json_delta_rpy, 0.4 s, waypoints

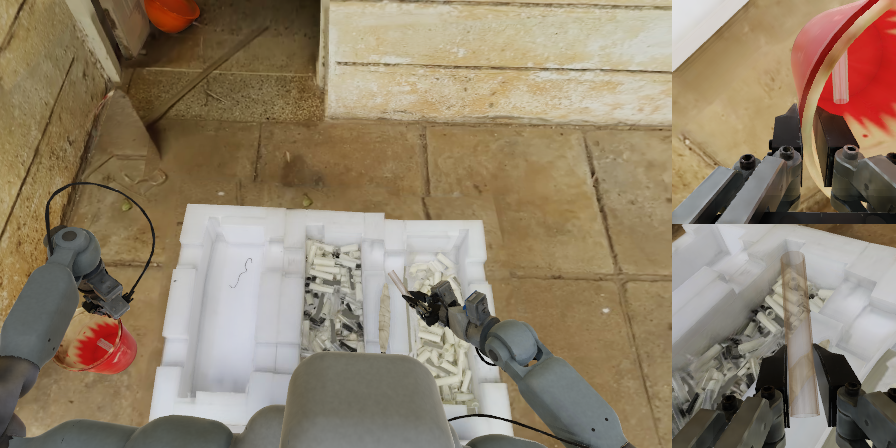R 420 -149 335, 53 61 -58, 66 -73 -16, 17. L 346 573 292, -13 5 -99, -82 56 14, 10. Camera -16 37 1503, 47 0 -88, 4 -100 2

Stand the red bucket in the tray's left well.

{"right": {"position": {"x": 3.6, "y": 74.5, "z": -5.8}, "rotation": {"roll": 0.1, "pitch": -3.3, "yaw": 5.8}, "grip": 0.00}, "left": {"position": {"x": 29.0, "y": -70.7, "z": 57.7}, "rotation": {"roll": -0.4, "pitch": -1.0, "yaw": 1.2}, "grip": 0.00}}
